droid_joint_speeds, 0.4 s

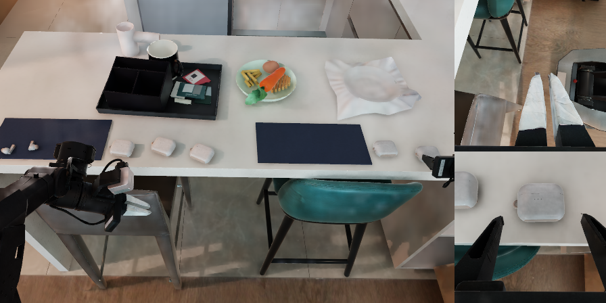R joints -25 139 -110 12 23 -18, 566 -519 51, 81 6 -58, 8 -100 1, 79. L joints 1 118 -79 38 -55 70, 358 201 68, 16 -81 -57, -98 -21 1, 8. Camera 5 15 751, 61 2 -79, 6 -100 2

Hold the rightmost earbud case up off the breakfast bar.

[0.03, 0.16, -0.08, -0.08, -0.04, 0.03, 0.21, 0.00, 0.00, 0.00, 0.00, 0.00, 0.00, 0.92]
